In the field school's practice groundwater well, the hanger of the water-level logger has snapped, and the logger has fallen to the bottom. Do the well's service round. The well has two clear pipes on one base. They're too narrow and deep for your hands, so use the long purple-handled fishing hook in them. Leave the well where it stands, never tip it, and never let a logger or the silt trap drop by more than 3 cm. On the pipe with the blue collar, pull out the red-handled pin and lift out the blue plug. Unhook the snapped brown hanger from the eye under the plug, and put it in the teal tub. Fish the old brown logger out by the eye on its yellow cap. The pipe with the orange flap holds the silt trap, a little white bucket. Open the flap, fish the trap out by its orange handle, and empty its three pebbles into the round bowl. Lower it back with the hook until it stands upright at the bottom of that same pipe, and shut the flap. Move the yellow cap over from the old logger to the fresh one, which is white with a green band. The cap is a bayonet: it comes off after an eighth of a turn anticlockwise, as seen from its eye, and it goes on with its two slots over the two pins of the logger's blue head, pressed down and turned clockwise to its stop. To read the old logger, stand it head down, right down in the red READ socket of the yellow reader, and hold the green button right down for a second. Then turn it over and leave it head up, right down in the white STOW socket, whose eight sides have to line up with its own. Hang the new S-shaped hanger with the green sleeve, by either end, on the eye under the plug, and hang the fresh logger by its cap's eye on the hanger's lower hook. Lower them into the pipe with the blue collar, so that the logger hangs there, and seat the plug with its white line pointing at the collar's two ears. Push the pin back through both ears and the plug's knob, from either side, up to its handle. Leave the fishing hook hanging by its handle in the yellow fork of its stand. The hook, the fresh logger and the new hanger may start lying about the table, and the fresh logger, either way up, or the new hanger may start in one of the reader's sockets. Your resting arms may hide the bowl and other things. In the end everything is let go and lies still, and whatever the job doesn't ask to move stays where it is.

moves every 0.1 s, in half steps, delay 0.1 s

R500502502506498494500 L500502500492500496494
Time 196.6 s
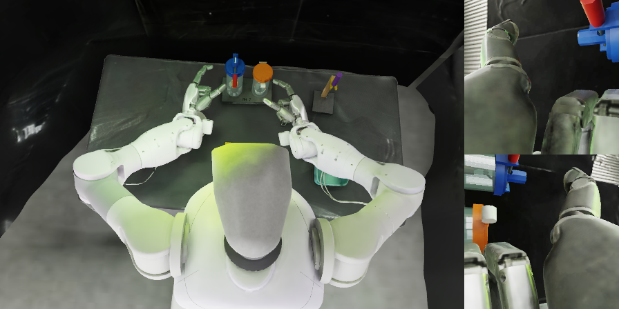C573 R535776387410493543464454419095e617738295 L494767394587483546464541584095e411736306

R500502502513496487500 L500504498486500493494
R503502512527494473482 L500506498469502485482
R505504524538494458482 L500510496455504478484e483504479
R520500539542496448475e489496515 L502510496451504474476e483504479
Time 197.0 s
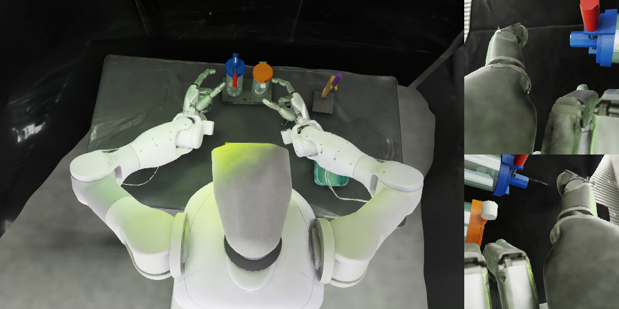C573 R536777389408504539461478411077e616737297 L495767394586484548471562573072e410735305

R532498551543496440482e493490514 L504516494445504473482
R536508538543498442487 L508508496445504473477
R533512522543496444493 L508508496445504473483
R517514517536494456500 L510508496445504473491
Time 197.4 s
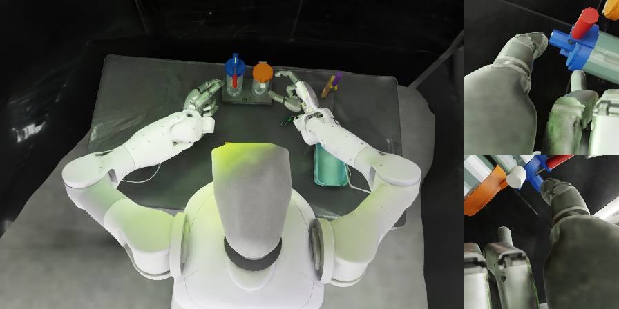C573 R543778397414528542463521409052e614736300 L496770393584487552487589544039e407734303

R505510520531492469500 L510506496445504475500
R499508514521494481500e484520505 L510506496455502478500
R498504510514496489500e490524496 L510506498463502484500
R498506502504498496500 L508506498475502489500
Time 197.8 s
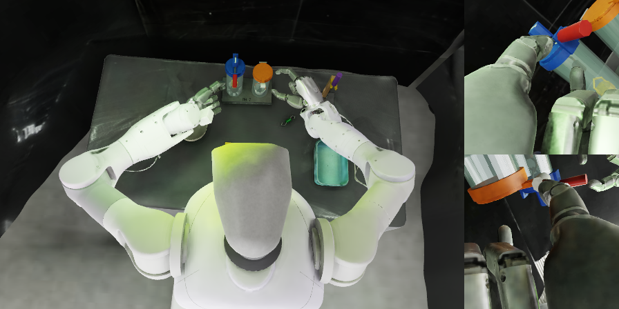C573 R545780401419537545475547415050e612736303 L498772392584493554506600504032e407732303

L506500500486500493500
L504502500492500496500
hold
hold
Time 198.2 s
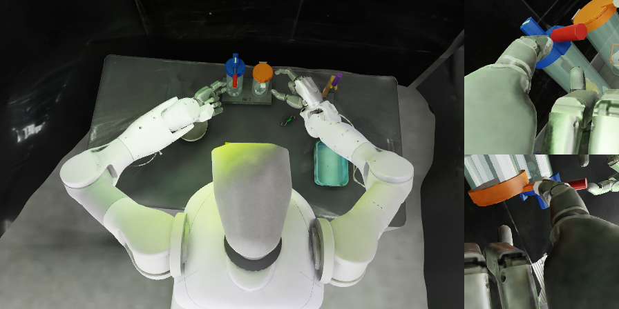C573 R544780401419537545475547415050e611737303 L498772392584494554509600498032e408732304

hold
R490504506 L510500506
R480508511 L521500511
R467514514502500500500 L533498516
R461516518 L541496522
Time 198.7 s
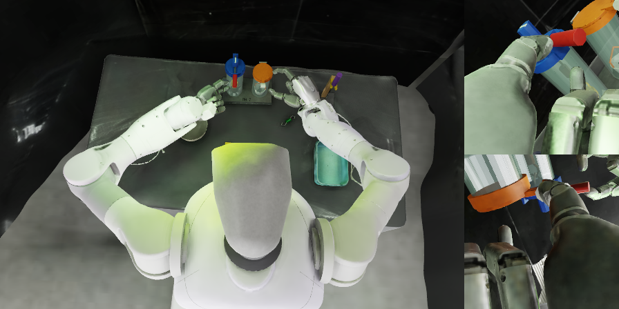C573 R541782403419537545475547416050e608739304 L502772394584494554509600498032e411733307

R469512514e474526503 L533496518
R480508509e484524497 L521498513
R492492504496502498500 L508500506500500500484
R496474500494500496500 L502500500500502500484
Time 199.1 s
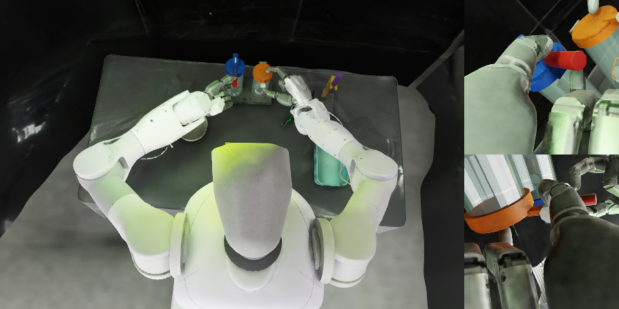C573 R536783405419538545475546415050e605741305 L507772397584493554509600498022e414734310

R498450500486500495492 L500500500500500500481
R492434498478500493492 L500500500502500500486
R493424516476502491486e528444503 L500500500502500500489
R491424530473502489489e511448512 L500500502500500500489
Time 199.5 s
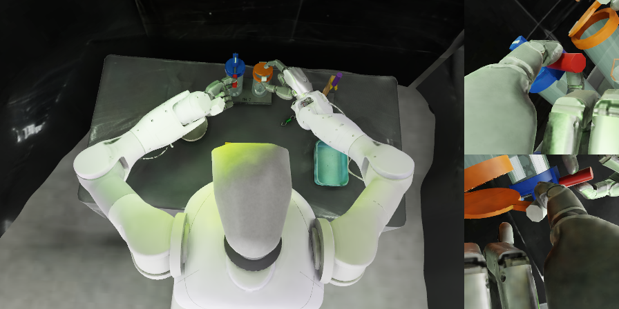C573 R534771406422549538477534409035e609731307 L507772397584493554509600498013e415734310

R492436550473502489486 L500500500500500500489
R495448566473504489490
R495468572475504487500
R500482574477504487500
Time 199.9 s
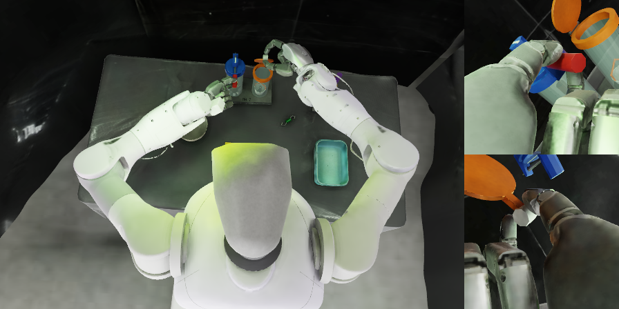C573 R534760419428563529476517404020e605723313 L507772397584493554509600498013e415734310

R499494560484504491500
R496500546488502493500
R498506532490502494500
R495504522494502496500
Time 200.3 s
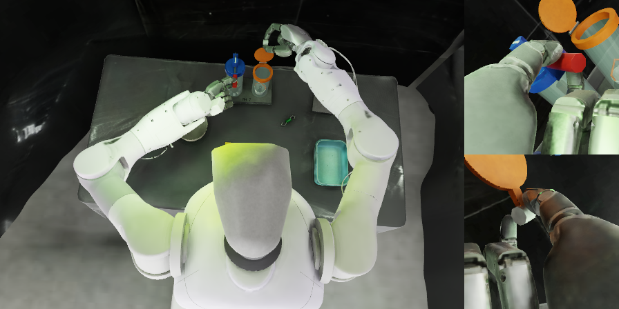C573 R534760429432570524475508404020e594720319 L507772397584493554509600498013e415734310

R498502510498500498513
R496498502500498500513
R500500500500500500506
hold
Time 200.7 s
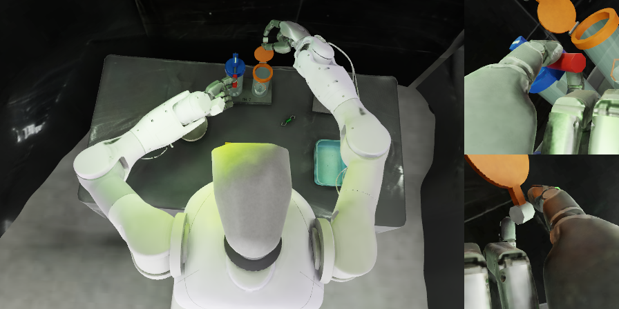C573 R534761431433571522475507403030e590720321 L507772397584493554509600498013e415734310

hold
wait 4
L499500488
L499500476
L498500456
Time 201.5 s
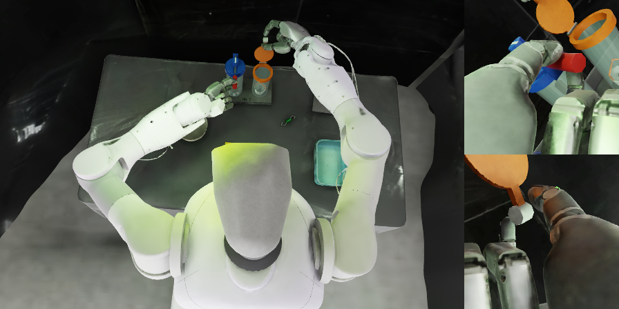C573 R534761431433571523475507404030e590720321 L507772395584493554509600499013e413734309

L495500438
L492500420
L494500406
L472508425513504513490
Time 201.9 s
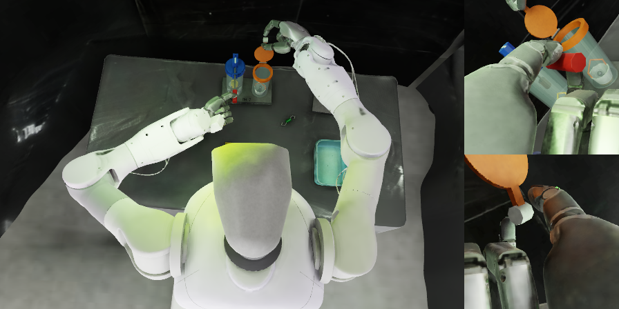C573 R534761431433571523475507404030e590720321 L507771377584493554509600499013e406733301

L454514450527510527490
L431524487538516542490
L416534512547520554490
L414544544541524562490
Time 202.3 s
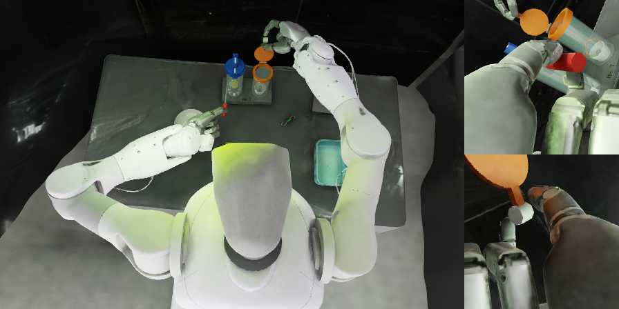C573 R534761431433571523475507404030e590720321 L493777373590506543480594528013e400728296

L419554566533526567490
L430552579529530567490
L438556581525532567490
L446556577525532567490
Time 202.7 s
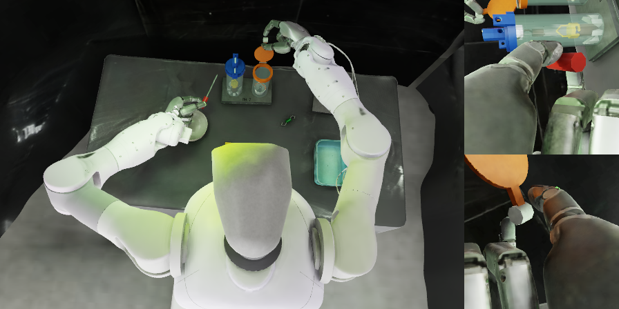C573 R534761431433571523475507404030e590720321 L477789388585545528448565555013e402724301

L451558570525532567490
L447562575527532565490
L442566579529530561490
L449560572522524549490
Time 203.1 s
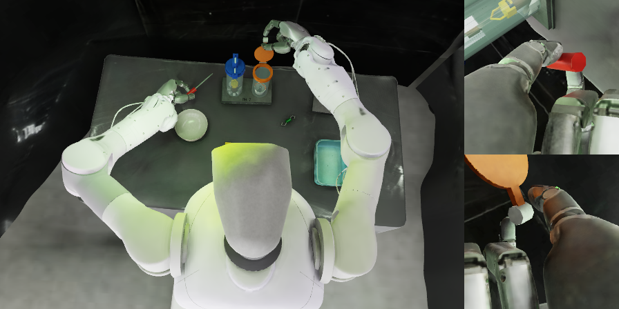C573 R534761431433571523475507404030e590720321 L465801403564574523440528575013e410724310

L457554564518520539490
L478550541511512523490
L493552518505506512490
L500540506502502506490
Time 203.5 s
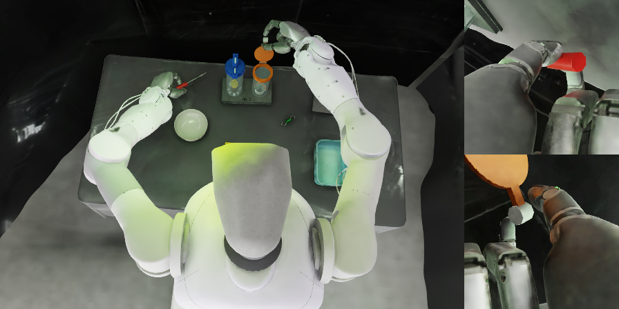C573 R534761431433571523475507404030e590720321 L457815415546585526446503584013e421730317

L502528502
L502512502
hold
L500498502500500498514
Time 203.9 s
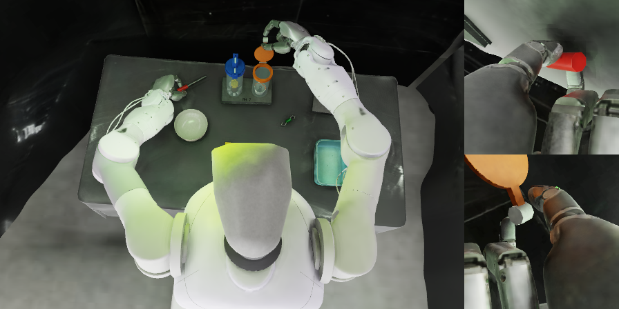C573 R534761431433571523475507404030e590720321 L457818415545585526446503584013e425733318

hold
L500500500500500500513
L502500500500500500505
hold
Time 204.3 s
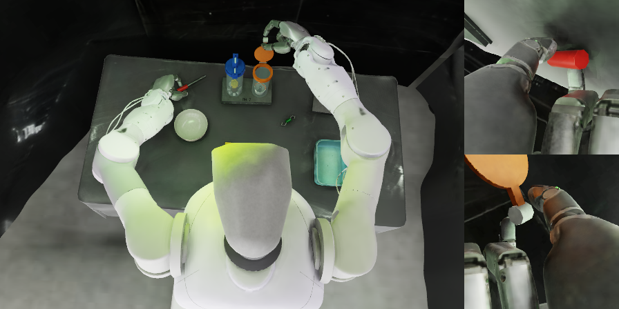C573 R534761431433571523475507404030e590720321 L457818415545585526446503584025e424733318

hold
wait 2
L496486496
L490474494
L482448493
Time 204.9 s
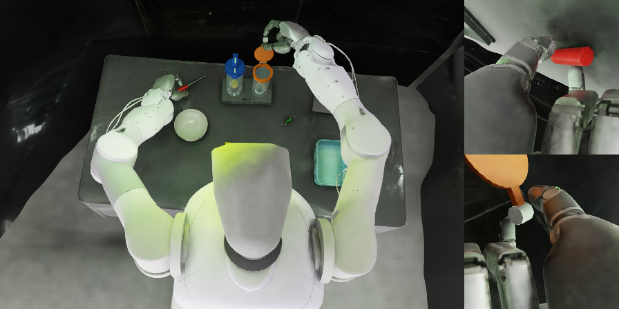C573 R534761431433571523475507404030e590720321 L457816414546585526447503584025e423731318

L481428487500502498500
L518418495505514486500
L562418501509526476500
L584416502509532470507
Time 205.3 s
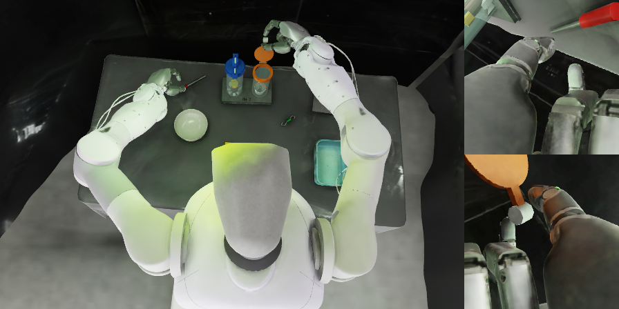C573 R534761431433571523475507404030e590720321 L460801413554581524454505588025e416724315

L586414502508532468507
L588414502508532468506
L590414502508532468500
L586418502509530470500
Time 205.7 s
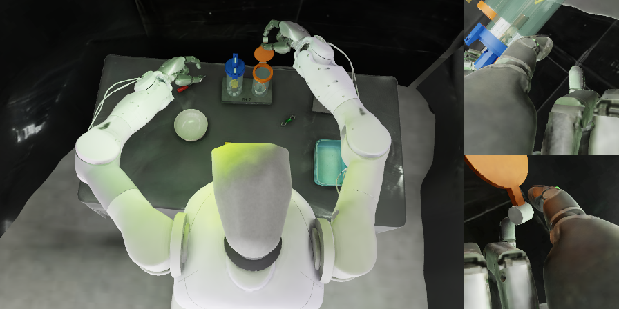C573 R534761431433571523475507404030e590720321 L481780413579561511481507598033e418722317

L582422500509530472500
L568438499507524478500
L554452499505518482500
L536468500503512488500
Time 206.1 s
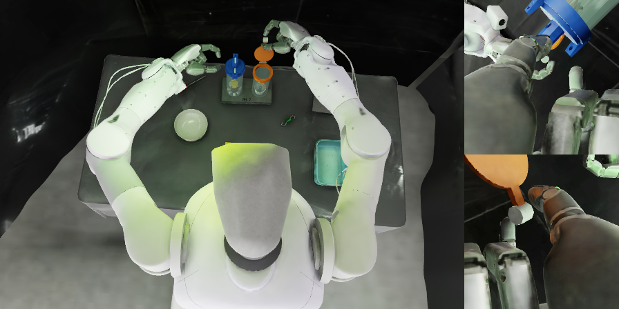C573 R534761431433571523475507404030e590720321 L495766414589545498500503600033e424723321

L522482499502508494500
L510492500
hold
hold
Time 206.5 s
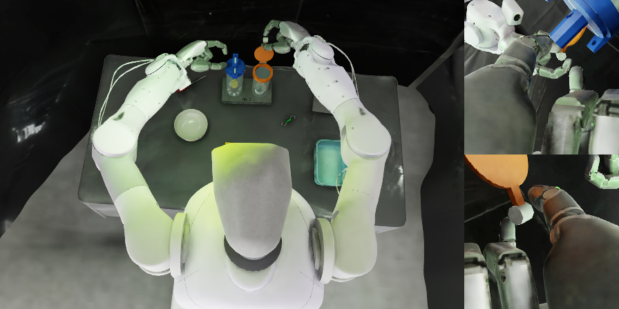C573 R534761431433571523475507404030e590720321 L498763414590543496504502600033e427723322

hold
L512504497
L522510497
L534516496
L542520498500500498500
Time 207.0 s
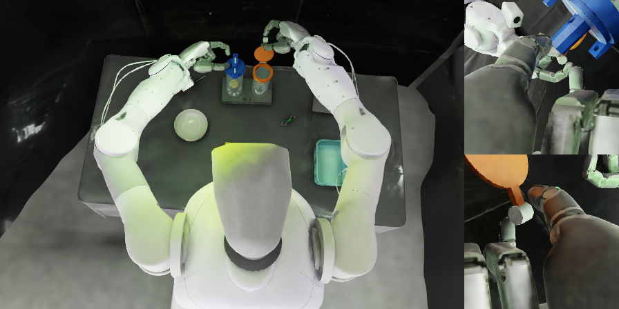C573 R534761431433571523475507404030e590720321 L502765413590543496504502600033e429724323

L536516498
L524512497
L508506500500500500484
L502502500500500500484
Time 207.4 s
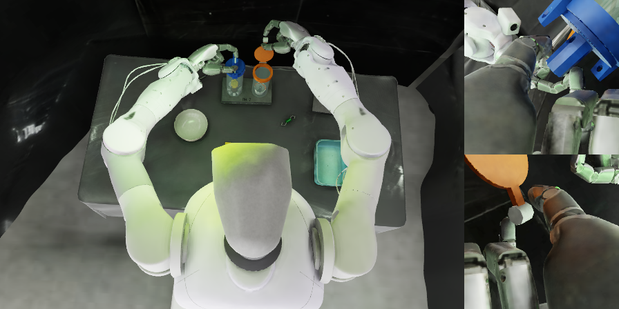C573 R534761431433571523475507404030e590720321 L507767413591542495504502600030e432726324

L500500500500500500476e496514494
L500500500500500500483e496514494
L498504500500498500485
L498502500500500500485
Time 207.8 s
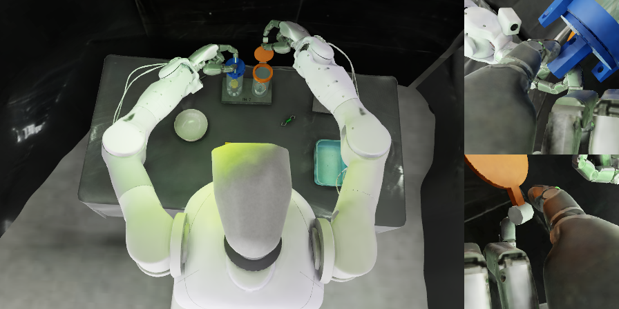C573 R534761431433571523475507404030e590720321 L508768413591542496504502600017e432728324

L498500500500500500485
hold
hold
hold
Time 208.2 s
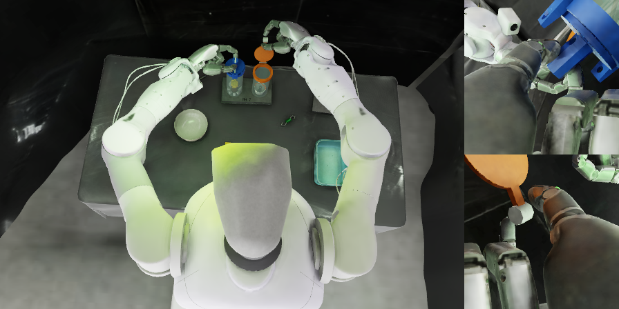C573 R534761431433571523475507404030e590720321 L508768413591542495504502600017e431728323

hold
R506492498 L500492500
R514484495 L500484500
R530468491 L500462500
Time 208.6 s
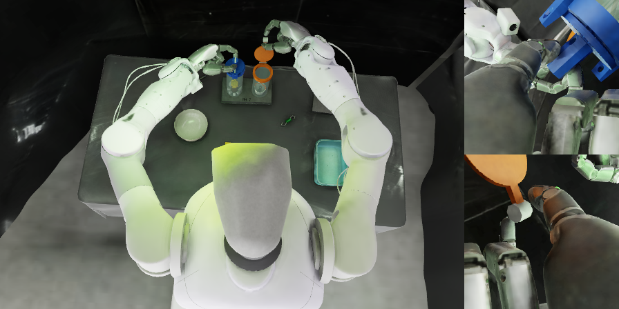C573 R535759430433571523475507404030e593719320 L508766413591542496504502600017e430726323

R539454484500500504500 L500448500
R500462460505504526500 L498432502
R457480438510506546500 L500422502
R447510436506506550500 L500426500
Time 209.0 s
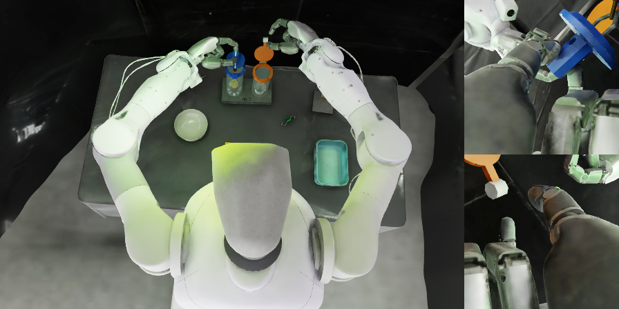C573 R536752424424560526472506404030e601719316 L508755413591542495504502600017e427722323

R447526444504506548500 L502436498
R454520452504504540500 L506450498500498500490
R464510460504502532500 L510458496
R477504473503502520500 L514466495500496500490
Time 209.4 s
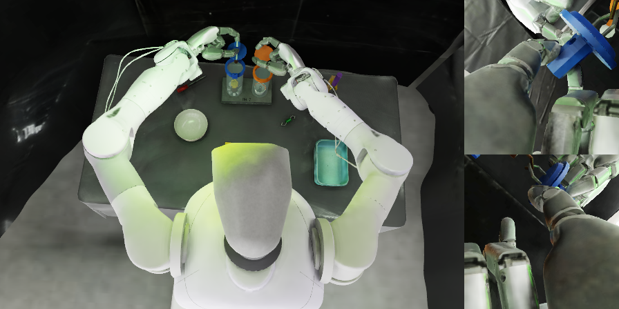C573 R524755411409528531468500405030e606731310 L509742412591542496503502600017e424716322

R487504483500502510500 L518470493
R496500492 L516476493
L512482497500498498490
L508488498
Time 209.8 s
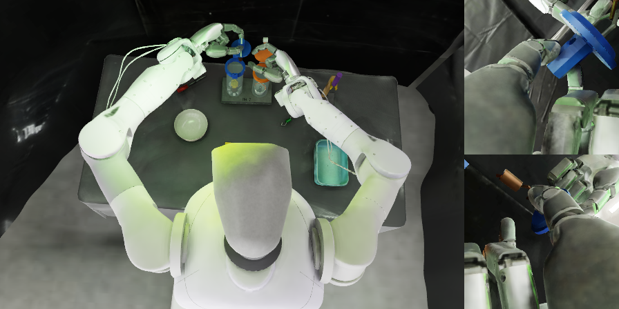C573 R522755409408524532467498406030e606734308 L512737411591542498502502600017e423714322

L504492500
L500496500
hold
hold
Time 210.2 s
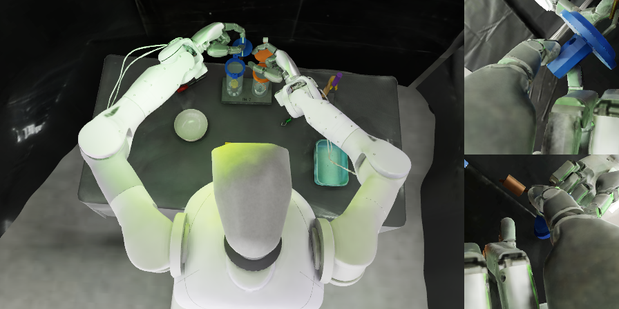C573 R522755409408524532467498406030e605734309 L513736411591542498501502600017e423714322

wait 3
R488502505
R476506509502500498500
R463510512
R457512514502500498500
R464510510
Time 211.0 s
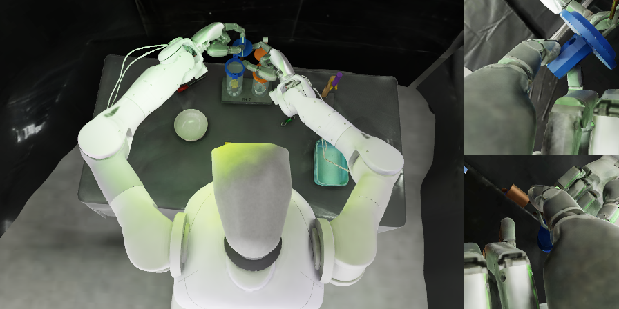C573 R516757412409525532467500406030e602735311 L513736411591542498501502600017e423714322

R476506507
R488504505500500498483
R496500500500500498483
R500500500500500500478
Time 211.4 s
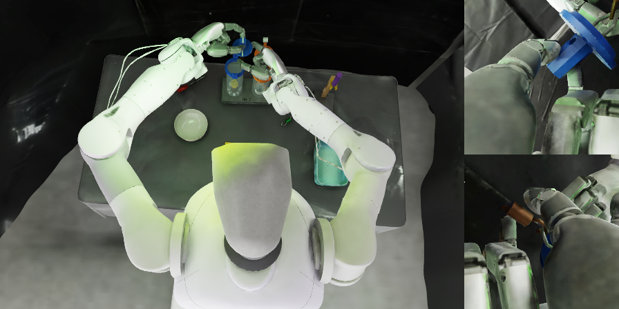C573 R512758413409526532467500406014e598735313 L513736411591542498501502600017e423714322

R500500500500500500487
R500502500500500500490
R500502500500500500490
R500500500500500500490
hold
R500492500
R500484500
